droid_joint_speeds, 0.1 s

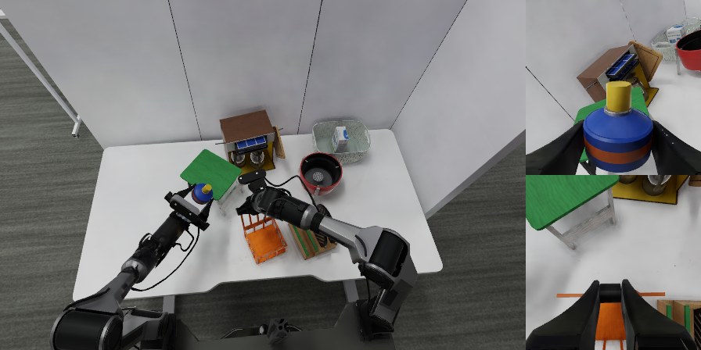R joints 55 105 -87 -21 55 43, 308 16 195, 46 17 -87, 34 -94 0, 18. L joints -7 73 -23 35 -35 3, 328 175 218, 83 -49 -26, -55 -71 -43, 58. Camera -97 25 1035, 51 -4 -86, -6 -100 0

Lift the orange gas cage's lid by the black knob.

[-0.01, 0.03, -0.04, 0.01, 0.00, -0.02, 0.88, 0.00, 0.00, 0.00, 0.00, 0.00, 0.00, 0.83]
